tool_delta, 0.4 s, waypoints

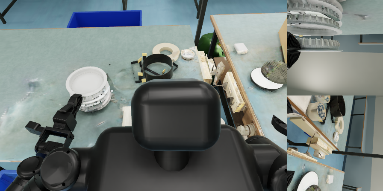R 478 625 422, -37 28 88, 91 -4 40, 94. L -288 643 517, 21 0 98, 0 -100 0, 4. Camera 769, -2 78 63, 100 3 0

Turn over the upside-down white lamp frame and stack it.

L501494500500500500496
